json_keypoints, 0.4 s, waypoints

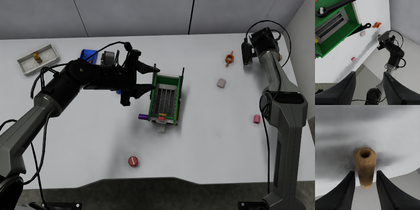R 569 -437 23, 22 -49 -85, 97 4 23, 30. L 348 20 256, 33 -76 -56, 66 -24 71, 42. Camera 9 2 853, 40 0 -92, -1 -100 -1
{"right": {"points": [542.5, -378.3, 124.7, 544.6, -437.8, 17.5, 593.1, -435.8, 29.0]}, "left": {"points": [309.0, 110.7, 323.5, 368.5, 12.0, 278.2, 328.0, 27.0, 234.2]}}

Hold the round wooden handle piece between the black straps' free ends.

{"right": {"points": [543.0, -378.2, 125.0, 547.0, -437.8, 18.4, 592.2, -435.4, 28.9]}, "left": {"points": [309.0, 110.6, 323.6, 368.4, 11.8, 278.2, 328.0, 26.6, 234.5]}}
